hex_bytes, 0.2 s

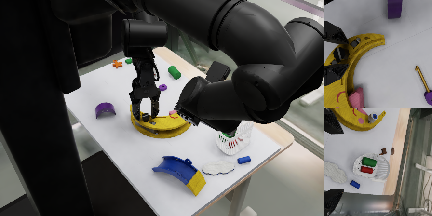R 165 722 706, 34 82 46, 80 1 -60, 108. L -54 831 857, 0 100 1, 97 0 24, 45. Camera 898, 0 68 73, 100 0 0

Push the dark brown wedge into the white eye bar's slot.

8008008008008008000008047F577580080080092F
